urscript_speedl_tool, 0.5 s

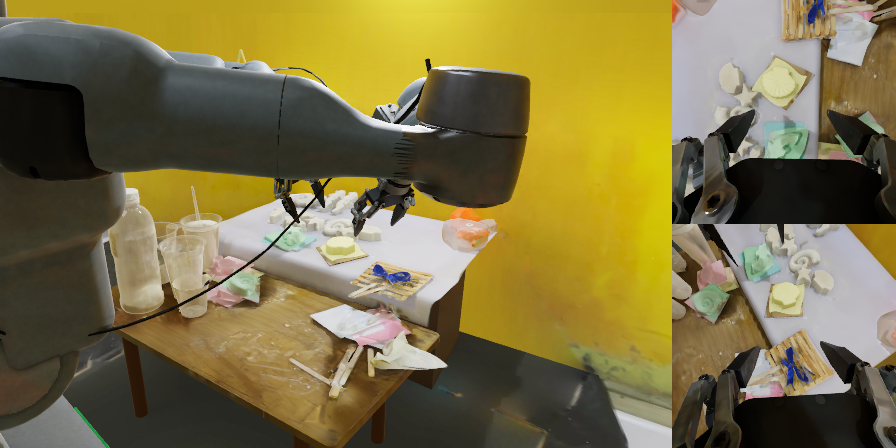R 76 382 942, -21 86 46, 86 -6 51, 85. L -52 402 1073, 40 90 -17, -54 8 -84, 95. Camera 540, 0 37 93, 100 -1 0

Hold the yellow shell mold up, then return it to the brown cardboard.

speedl(in_tool([0.030, 0.018, 0.045, 0.16, -0.14, -0.13]), a=5) # right
rq_move(43) # right
speedl(in_tool([0.037, -0.021, 0.046, -0.17, -0.14, 0.16]), a=5) # left
rq_move(17) # left
